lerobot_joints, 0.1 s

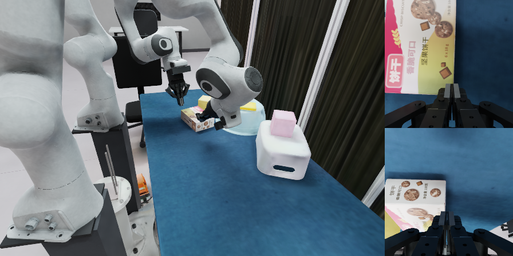R joints 19 17 1 -132 62 127 -6, 419 45 101, -26 66 -70, -93 -37 -1, 1. L joints -22 -12 25 -168 -45 160 68, 350 241 92, 15 -32 -94, -92 -38 -2, 1. Camera 256 -666 501, 14 84 -52, 99 -16 1
{"right_j1.pos": 18.5, "right_j2.pos": 17.2, "right_j3.pos": 1.3, "right_j4.pos": -131.7, "right_j5.pos": 61.8, "right_j6.pos": 126.7, "right_j7.pos": -5.9, "right_grip.pos": 2, "left_j1.pos": -21.7, "left_j2.pos": -11.7, "left_j3.pos": 24.7, "left_j4.pos": -167.7, "left_j5.pos": -44.8, "left_j6.pos": 159.7, "left_j7.pos": 67.7, "left_grip.pos": 1}

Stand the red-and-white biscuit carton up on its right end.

{"right_j1.pos": 21.2, "right_j2.pos": 24.1, "right_j3.pos": 2.8, "right_j4.pos": -122.4, "right_j5.pos": 62.3, "right_j6.pos": 128.6, "right_j7.pos": -0.1, "right_grip.pos": 0, "left_j1.pos": -18.8, "left_j2.pos": -3.1, "left_j3.pos": 29.6, "left_j4.pos": -158.3, "left_j5.pos": -42.6, "left_j6.pos": 152.3, "left_j7.pos": 74.2, "left_grip.pos": 0}
